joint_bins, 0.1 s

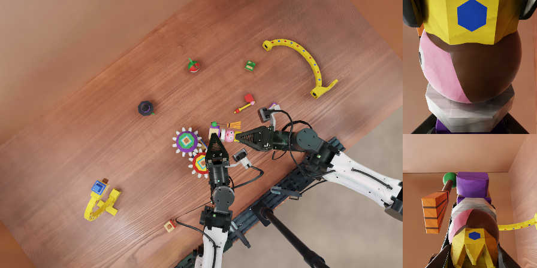R joints 20 40 19 20 -27 91, 250 -75 279, 68 73 -3, -5 0 -100, 29. L joints -49 71 31 36 -18 88, 296 -13 277, 86 -51 -5, -5 2 -100, 31. Camera 253 65 1273, 7 -6 -100, -61 -79 0

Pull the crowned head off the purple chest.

128 127 129 126 128 127 0 128 129 128 128 124 128 0
